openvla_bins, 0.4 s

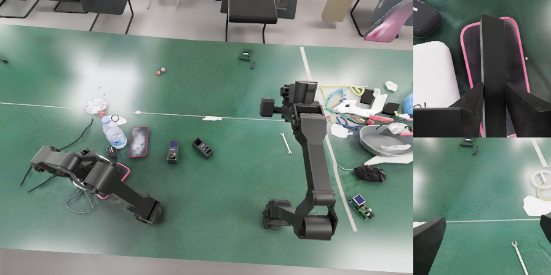R 276 -120 801, 4 -36 93, 100 6 -2, 86. L -425 151 897, 33 27 90, 72 55 -43, 18. Camera 921, 1 -49 -87

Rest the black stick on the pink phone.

128 128 128 128 128 128 255 138 132 126 134 134 130 38
